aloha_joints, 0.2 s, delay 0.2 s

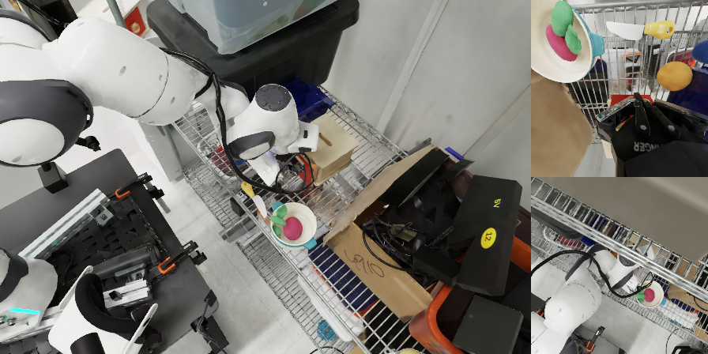R joints -6 47 0 -98 8 157 -15, 713 -74 69, 21 3 -98, -3 100 2, 0. Camera 367 -444 855, 30 42 -86, 81 -58 0
[-0.102, 0.828, -0.007, -1.708, 0.145, 2.744, -0.255, 0.00]

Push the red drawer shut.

[-0.066, 0.922, -0.045, -1.559, 0.130, 2.696, -0.204, 0.00]
